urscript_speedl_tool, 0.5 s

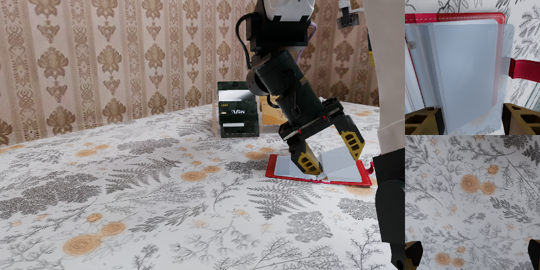R 366 57 723, -17 98 8, 45 1 89, 92. L 211 198 496, 56 82 -16, 78 -58 -23, 49. Camera 228, 0 30 95, 100 0 0

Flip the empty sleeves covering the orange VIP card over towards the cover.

speedl(in_tool([0.000, 0.000, 0.000, 0.00, 0.00, 0.00]), a=5) # right
rq_move(8) # right
speedl(in_tool([0.000, 0.010, -0.007, -0.13, 0.01, -0.02]), a=5) # left
rq_move(59) # left
